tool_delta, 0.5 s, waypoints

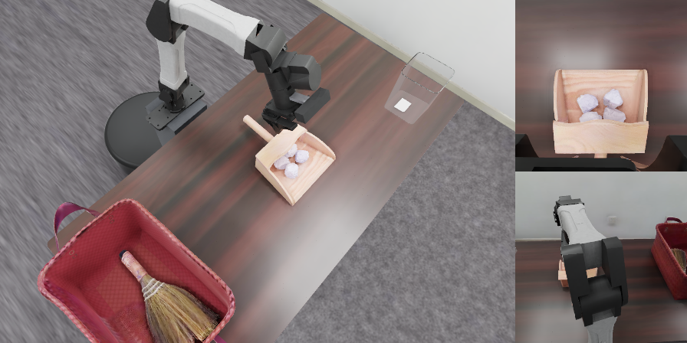R 70 800 544, 30 92 -26, -67 1 -74, 46. Camera 959, 0 89 45, 100 -1 0

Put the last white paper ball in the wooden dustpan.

R496502505499499500499
